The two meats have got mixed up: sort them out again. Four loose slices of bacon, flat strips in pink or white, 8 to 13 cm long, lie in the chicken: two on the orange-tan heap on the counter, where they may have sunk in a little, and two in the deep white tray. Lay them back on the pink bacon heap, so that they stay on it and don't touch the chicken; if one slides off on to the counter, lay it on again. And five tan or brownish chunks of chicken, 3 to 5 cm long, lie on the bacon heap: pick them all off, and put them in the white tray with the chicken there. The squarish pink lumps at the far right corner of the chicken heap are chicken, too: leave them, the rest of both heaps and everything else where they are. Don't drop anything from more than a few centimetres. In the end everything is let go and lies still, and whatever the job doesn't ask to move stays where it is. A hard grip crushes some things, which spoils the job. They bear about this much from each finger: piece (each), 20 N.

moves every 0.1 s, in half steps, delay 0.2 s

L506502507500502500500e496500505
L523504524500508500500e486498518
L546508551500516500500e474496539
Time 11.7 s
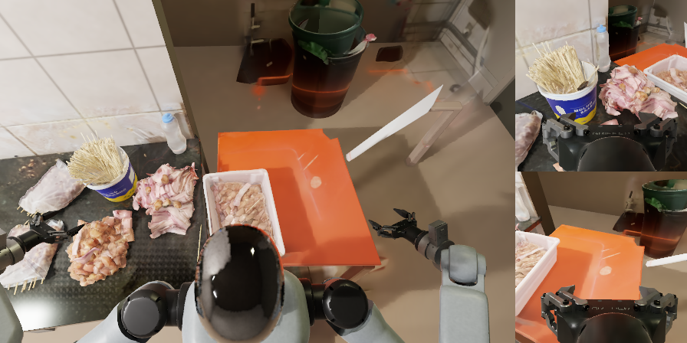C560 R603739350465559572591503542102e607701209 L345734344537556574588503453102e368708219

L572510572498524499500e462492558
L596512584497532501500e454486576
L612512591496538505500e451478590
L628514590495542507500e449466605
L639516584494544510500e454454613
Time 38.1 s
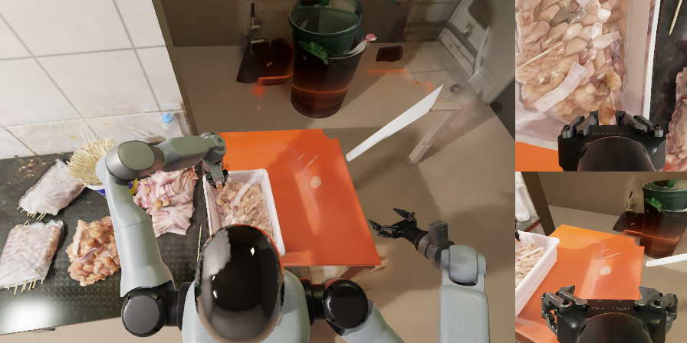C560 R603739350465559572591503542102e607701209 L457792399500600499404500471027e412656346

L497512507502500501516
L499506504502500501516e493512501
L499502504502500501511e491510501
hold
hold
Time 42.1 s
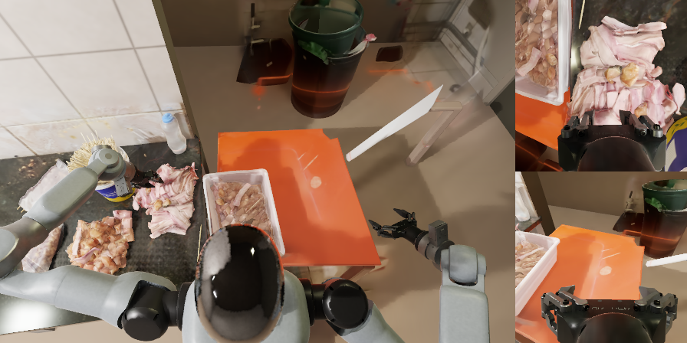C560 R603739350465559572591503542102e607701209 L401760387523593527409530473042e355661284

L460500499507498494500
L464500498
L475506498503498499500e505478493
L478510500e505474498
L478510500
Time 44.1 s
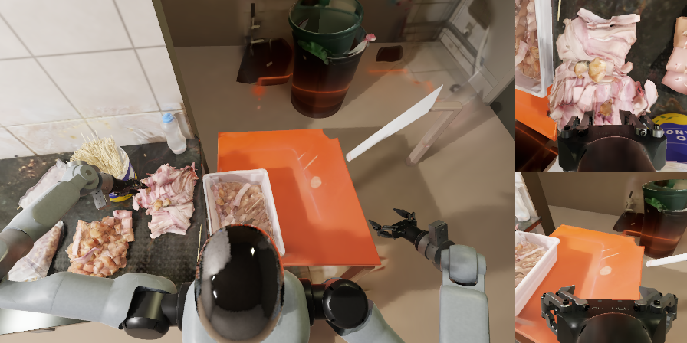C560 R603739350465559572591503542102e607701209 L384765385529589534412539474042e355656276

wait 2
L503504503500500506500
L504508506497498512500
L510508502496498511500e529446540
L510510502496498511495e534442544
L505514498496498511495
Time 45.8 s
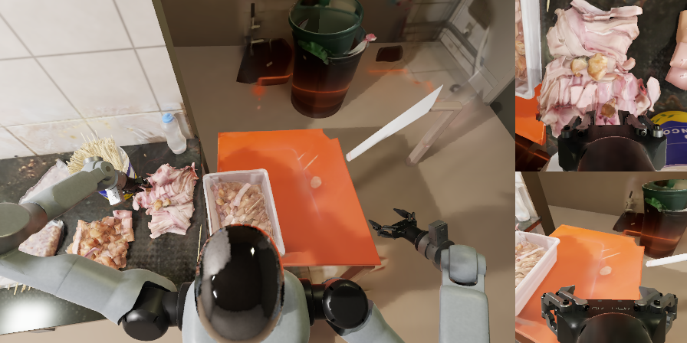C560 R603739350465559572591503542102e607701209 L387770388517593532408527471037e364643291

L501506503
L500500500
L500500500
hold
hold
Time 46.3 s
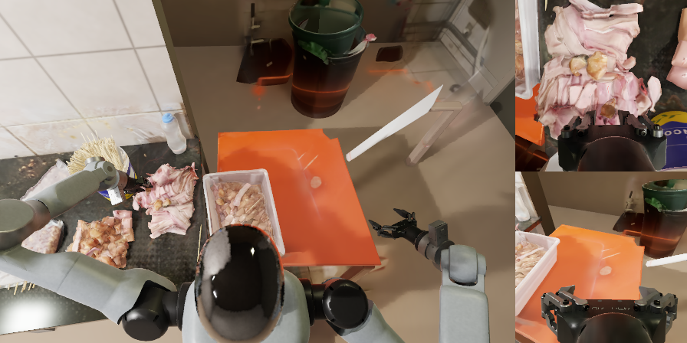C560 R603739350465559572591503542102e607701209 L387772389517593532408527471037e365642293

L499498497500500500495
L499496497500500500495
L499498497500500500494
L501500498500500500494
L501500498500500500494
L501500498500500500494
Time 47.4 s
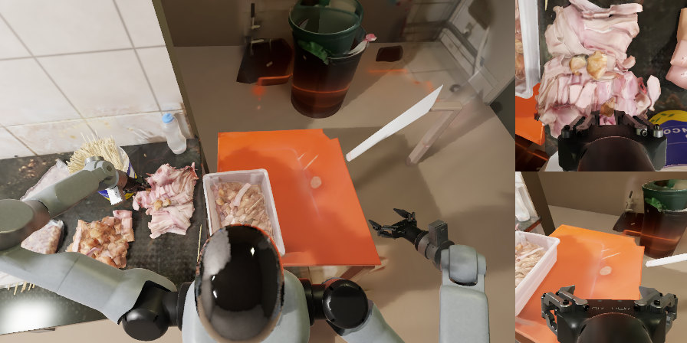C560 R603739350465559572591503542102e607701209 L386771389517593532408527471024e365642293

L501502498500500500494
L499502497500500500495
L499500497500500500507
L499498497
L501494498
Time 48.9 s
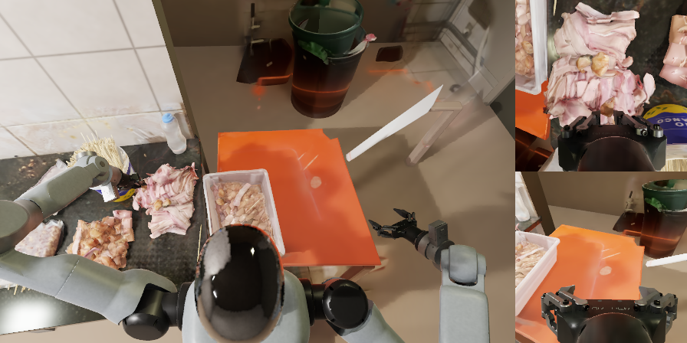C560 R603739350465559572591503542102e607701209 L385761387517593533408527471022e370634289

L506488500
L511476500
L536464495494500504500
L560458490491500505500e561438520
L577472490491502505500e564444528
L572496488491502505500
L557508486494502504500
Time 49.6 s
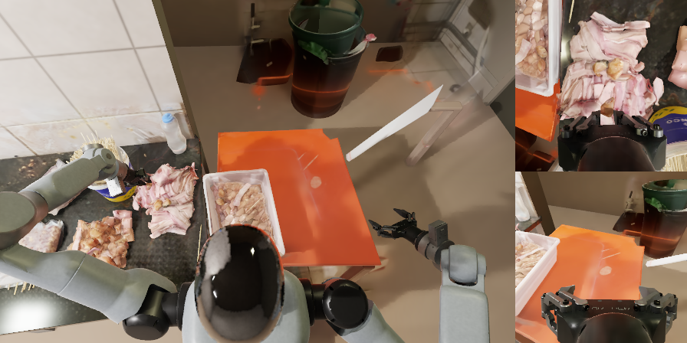C560 R603739350465559572591503542102e607701209 L393754386516594530408525469022e376627290

L556512488494500504500
L563520489491500505500
L570522487489502506500
L568526486490500504500
L567526490491500505500
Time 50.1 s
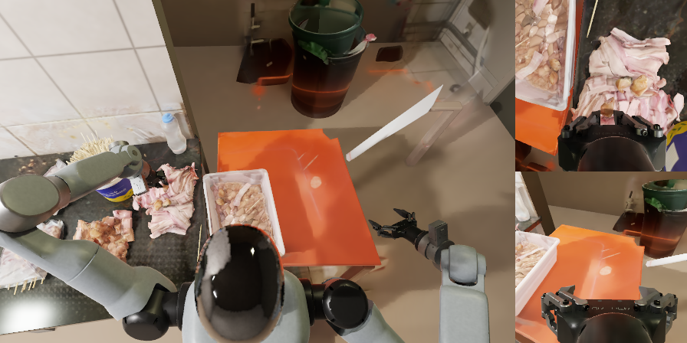C560 R603739350465559572591503542102e607701209 L411756383512597523408519467022e387620299

L565526488491502505500
L567526488491502505500
L567526488491500505500
L567526488491500505500
L567526488491502505500
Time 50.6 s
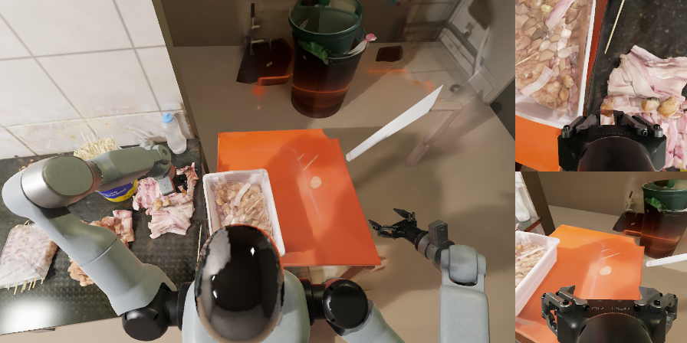C560 R603739350465559572591503542102e607701209 L428762380508599515407513464022e400619311

L567526490491502505500
L564524496494500504500
L562526495491500505500e526526543
L563528493489500506500e520536547
L568528497491500505500
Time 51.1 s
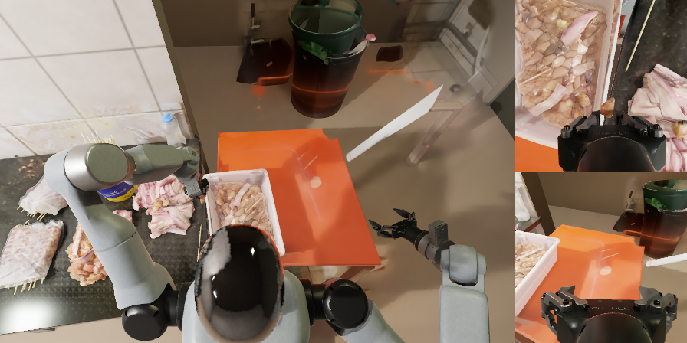C560 R603739350465559572591503542102e607701209 L445768377504600507407506463022e413621322

L559538498
L551550497497500501500e505550547
L534540496e481550537
L523544501
L518558503
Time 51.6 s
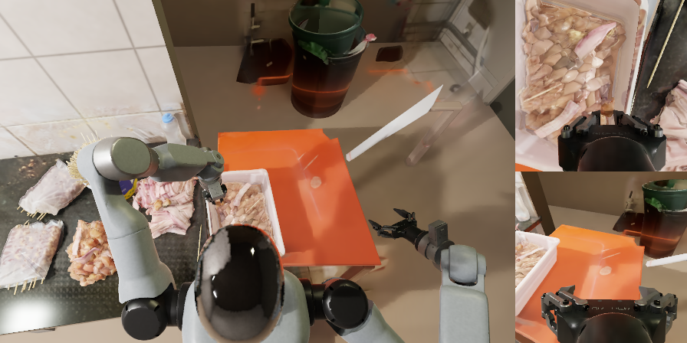C560 R603739350465559572591503542102e607701209 L459778374500600501407500463022e418631333

L516562498497500501500e495560539
L509554499e482560534
L509550506
L504538501
L502526505e484534513
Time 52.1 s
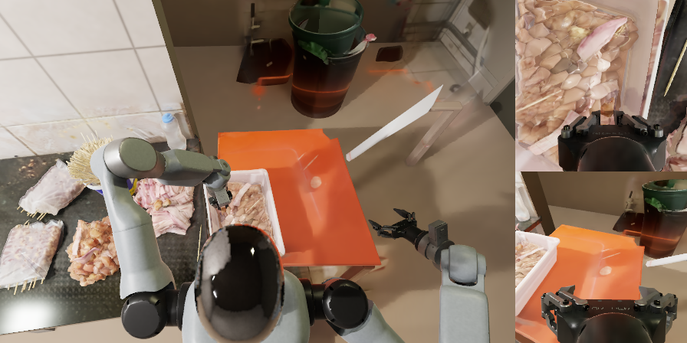C560 R603739350465559572591503542102e607701209 L462792374500600500407500463022e416643341

L500512506502500501516e482524508
L503504503500500500516
L503498503500500500511
hold
hold
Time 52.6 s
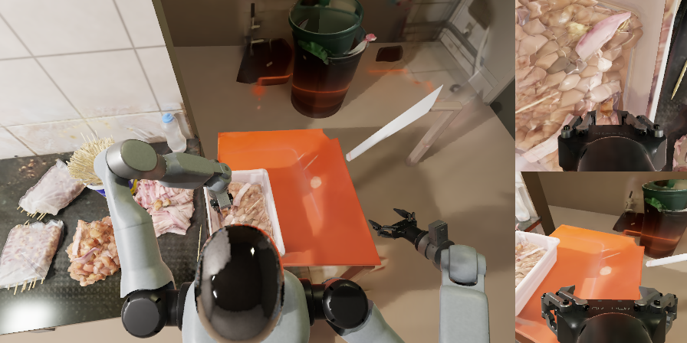C560 R603739350465559572591503542102e607701209 L462796374500600500407500463034e415649344

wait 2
L500488500
L500476500
L502452501
L501438498e469472475
L502458501e474486483
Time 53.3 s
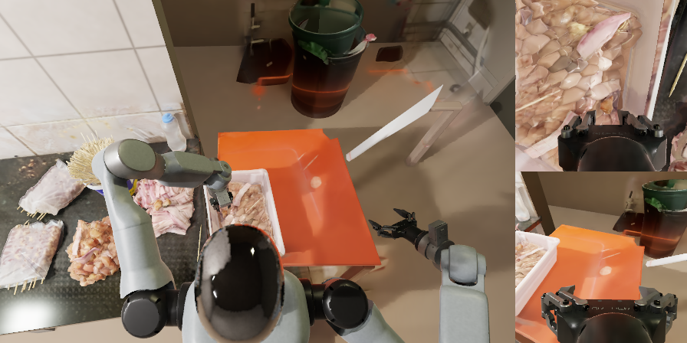C560 R603739350465559572591503542102e607701209 L462793375500600500407499462037e414647343

L503488497
L500500494
hold
hold
hold
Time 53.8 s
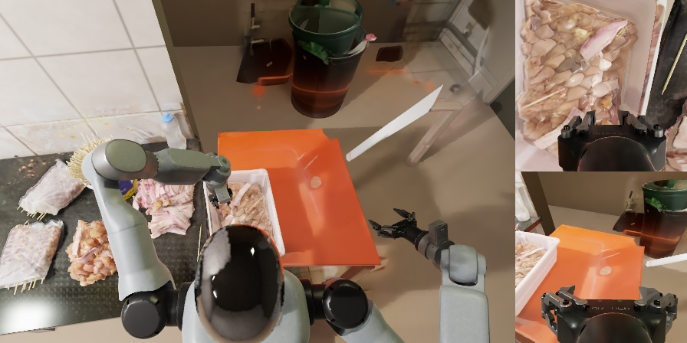C560 R603739350465559572591503542102e607701209 L462786375500600500407500462037e410644340

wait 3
L493482501
L487464501500496500500
L469458503500492500500
L453462498500490500500
L439470497500480500507
L433476495500472500507
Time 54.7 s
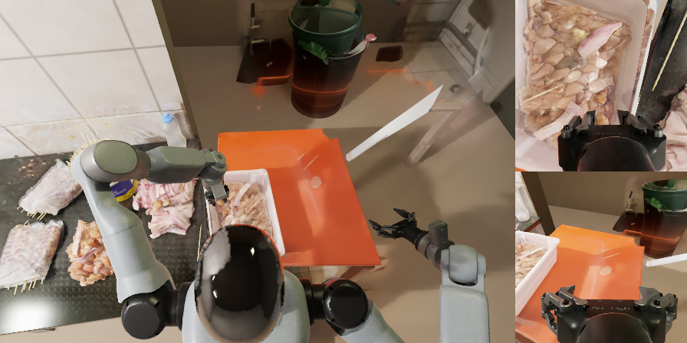C560 R603739350465559572591503542102e607701209 L458779375500600500409500460037e406640336

L451486498500478500505
L451486498500482500506
L441482498497478501505
L430480498499476502500
L432480503502476501505
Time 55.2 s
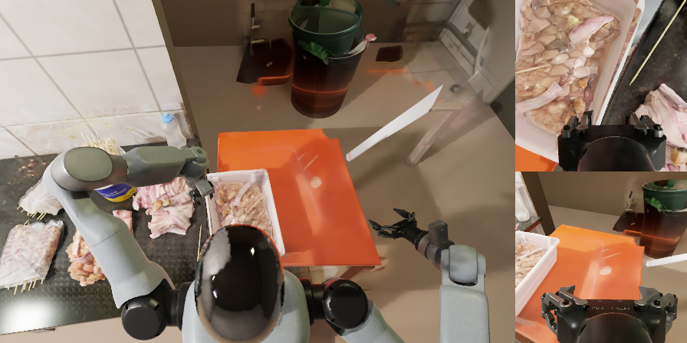C560 R603739350465559572591503542102e607701209 L444774374500600500418500443046e396637327

L431480500500476500500
L432480498498476499500
L431480500500470500505
L428482503502466501505
L452488502500478500500
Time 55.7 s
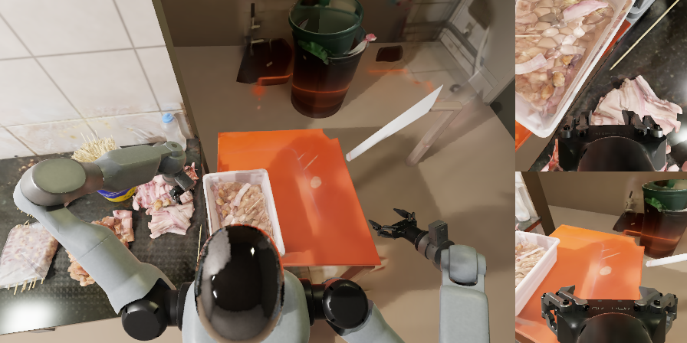C560 R603739350465559572591503542102e607701209 L428769374500600499430499428051e386635318

L456494502500486500500
L454496503500488500500
L450498501500488500500
L460498503500490500500
L469498503500492500500
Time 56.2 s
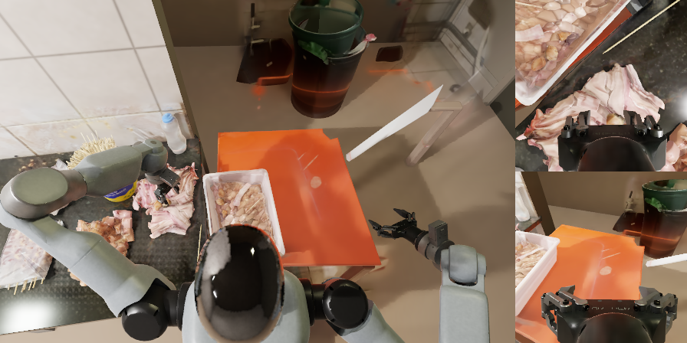C560 R603739350465559572591503542102e607701209 L414766374500600500446500416056e379636311

L478506502500494500500
L484512502
L487514501499496502500
L487512499
L488512502500496500500
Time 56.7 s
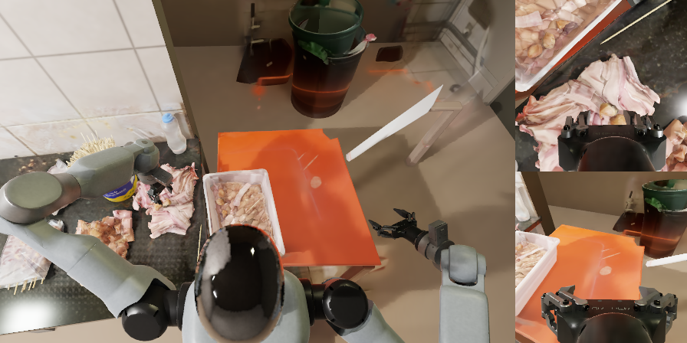C560 R603739350465559572591503542102e607701209 L408767374500600500450500413056e377637308

L488512502
L489514500500496500500
L493510501
L493504501
L495502502
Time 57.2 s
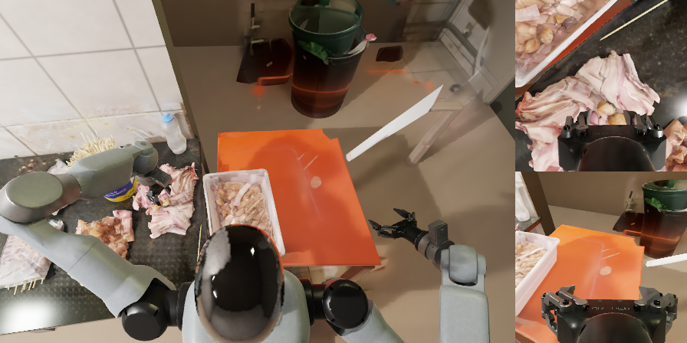C560 R603739350465559572591503542102e607701209 L406769374500600500452499412056e376638309

L496502500
hold
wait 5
L500506500
L499512502
L500512500500498500500
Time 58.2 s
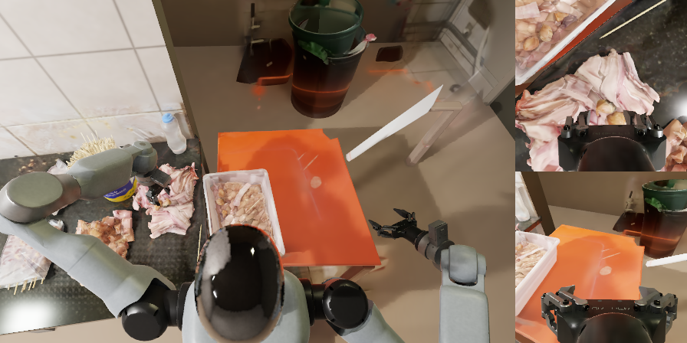C560 R603739350465559572591503542102e607701209 L405770375500600500452500412056e376639309

L500510500500498500495
L502512501500498500495
L500512500
L502512501
L502512501
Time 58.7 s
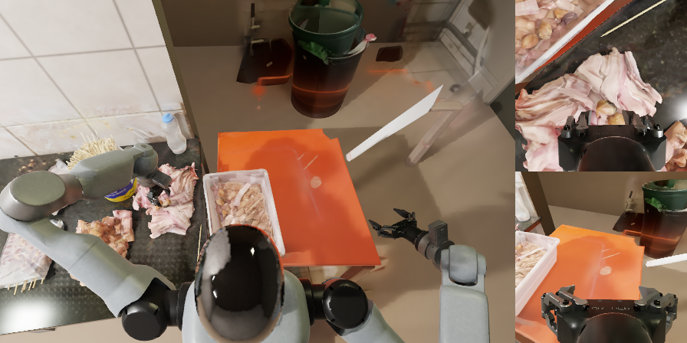C560 R603739350465559572591503542102e607701209 L405773375500600500454500411052e376640310

L502510501
L500500500
L500500500
hold
hold
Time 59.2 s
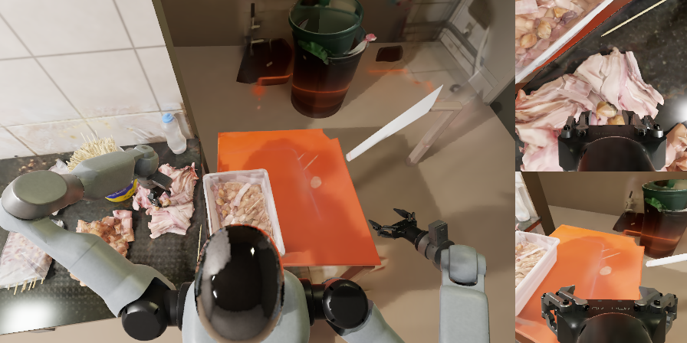C560 R603739350465559572591503542102e607701209 L405774375500600500454500411051e376641311

L500500500500500500495
L500500500500500500495
L500500500500500500494
L499500497500500500495
hold
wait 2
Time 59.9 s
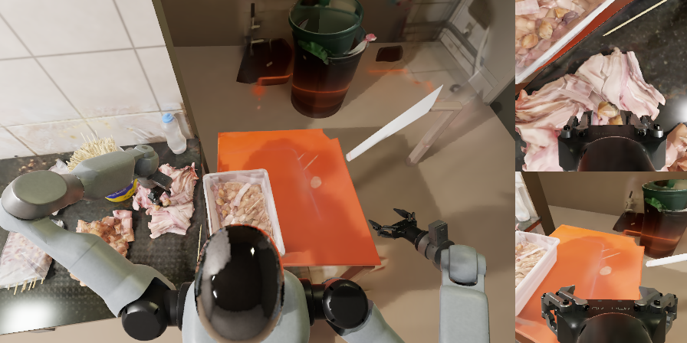C560 R603739350465559572591503542102e607701209 L406774375500600500454500411045e376641311

hold
L507510505
L508514507
L500500500
L500500500
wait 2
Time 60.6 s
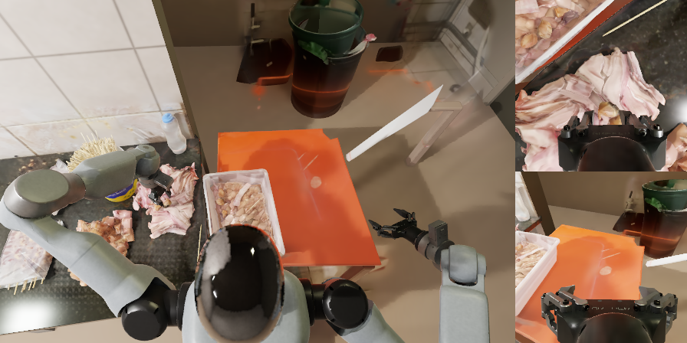C560 R603739350465559572591503542102e607701209 L406775375500600500454500411043e376641312

hold
L504500500
L507500499
L507506499
L507510499
L500500500
hold
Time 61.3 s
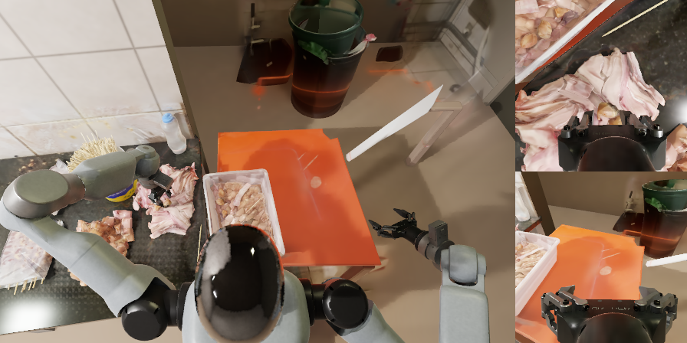C560 R603739350465559572591503542102e607701209 L406775375500600500454500411043e376641312

hold
hold
hold
L501486498
L501474498
L501478498512492496506
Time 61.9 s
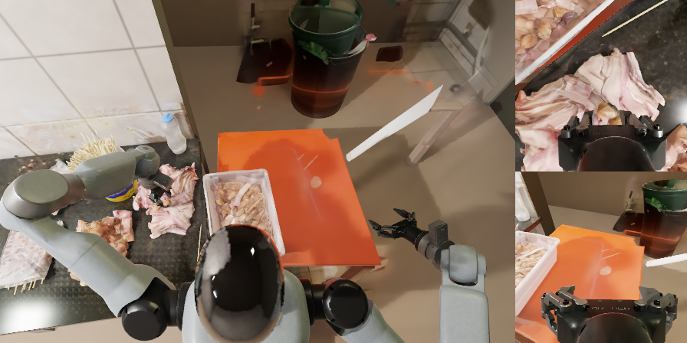C560 R603739350465559572591503542102e607701209 L406775375500600500454500411043e375641311

L503490499523486492506
L503498488524486488507
L505498487524488488500
L507498488524488488500
L509496489524488488500
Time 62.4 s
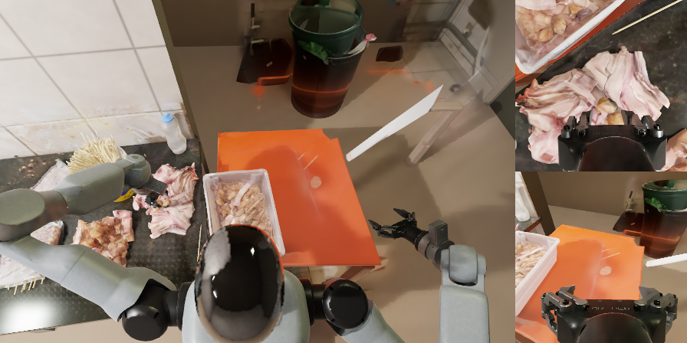C560 R603739350465559572591503542102e607701209 L404772375504599516463516409050e368642299

L510498491514492493500
L511498494
L506494502
L503496503
L504498501
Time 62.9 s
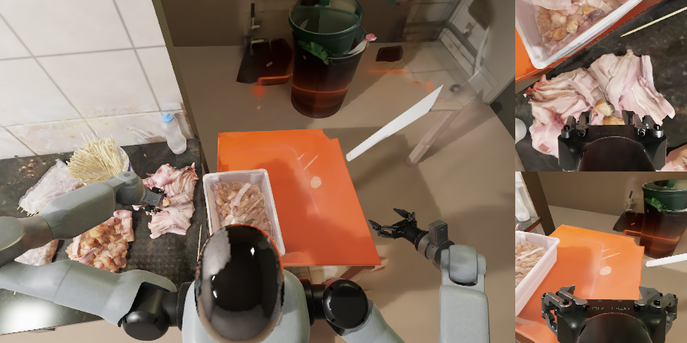C560 R603739350465559572591503542102e607701209 L405772373508595529471530409051e360648286

L504498501
L504498501
L503498503
L501498503
hold
L499504502
L500510504
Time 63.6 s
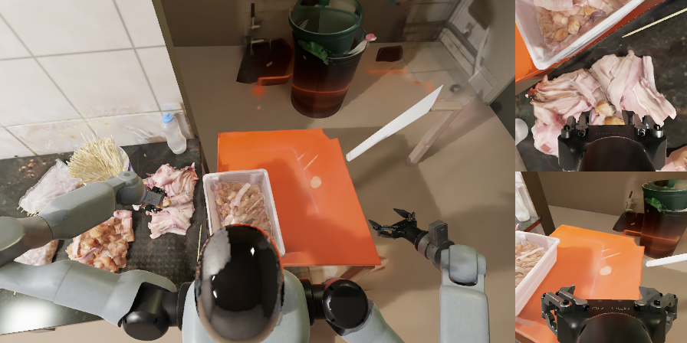C560 R603739350465559572591503542102e607701209 L405771373509595529471530409051e360648286

L500510504501500498500
L498510506
L498512506
L499512504
L498510506
